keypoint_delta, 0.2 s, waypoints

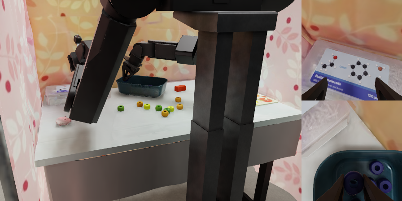R -121 317 1191, -45 88 15, 32 0 95, 26. L -316 244 1081, -48 62 63, 79 -1 61, 66. Camera 391, 0 34 94, 100 -1 0

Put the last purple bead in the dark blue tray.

R499509502507501514497501487 L500500500504500503497500498
